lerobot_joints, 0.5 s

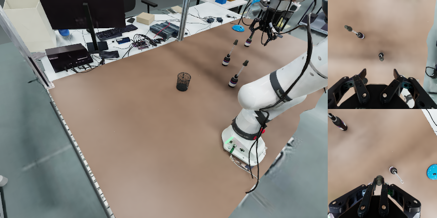R joints 12 -7 1 -135 -3 130 -36, 481 -423 234, 4 -4 -100, 78 -62 6, 20. L joints -28 -19 -25 -129 -8 112 40, 265 148 343, 2 0 -100, -100 -2 -2, 88. Camera -57 1143 755, 46 -46 -76, -63 -77 8
{"right_j1.pos": 11.8, "right_j2.pos": -6.8, "right_j3.pos": 1.4, "right_j4.pos": -135.1, "right_j5.pos": -3.4, "right_j6.pos": 129.9, "right_j7.pos": -35.8, "right_grip.pos": 23, "left_j1.pos": -28.3, "left_j2.pos": -19.5, "left_j3.pos": -25.1, "left_j4.pos": -129.1, "left_j5.pos": -7.8, "left_j6.pos": 112.0, "left_j7.pos": 40.2, "left_grip.pos": 100}

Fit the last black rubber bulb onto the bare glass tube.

{"right_j1.pos": 8.5, "right_j2.pos": -8.0, "right_j3.pos": -0.6, "right_j4.pos": -130.1, "right_j5.pos": -4.3, "right_j6.pos": 124.3, "right_j7.pos": -28.3, "right_grip.pos": 0, "left_j1.pos": -28.4, "left_j2.pos": -19.1, "left_j3.pos": -24.8, "left_j4.pos": -127.9, "left_j5.pos": -8.0, "left_j6.pos": 110.4, "left_j7.pos": 40.4, "left_grip.pos": 100}
